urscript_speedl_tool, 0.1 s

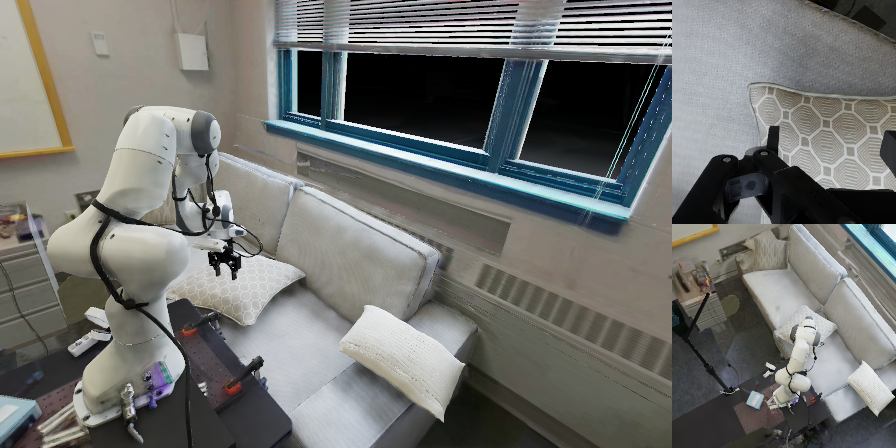R -397 774 1064, 6 98 -19, -92 13 37, 72. Camera 1058, 2 44 90, 100 -5 0

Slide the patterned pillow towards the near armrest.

speedl(in_tool([0.001, -0.002, 0.007, 0.00, 0.00, 0.00]), a=5)
rq_move(0)
